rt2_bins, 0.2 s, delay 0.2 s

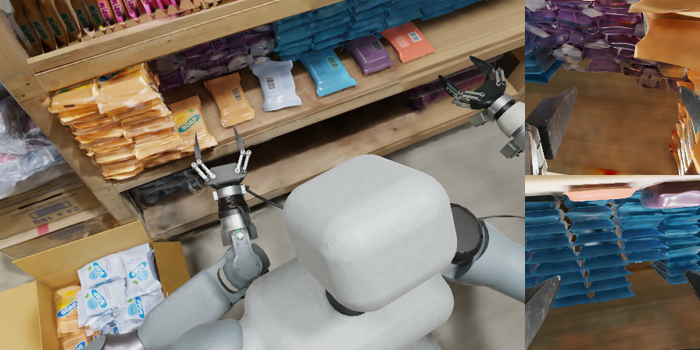R 320 -546 655, 99 10 -1, -10 99 1, 101. L 435 23 650, 93 -25 27, 26 97 0, 82. Camera -57 180 1458, 39 -22 -90, -49 -87 0

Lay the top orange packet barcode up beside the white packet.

0 128 128 128 128 128 128 0 127 129 128 128 128 128 49
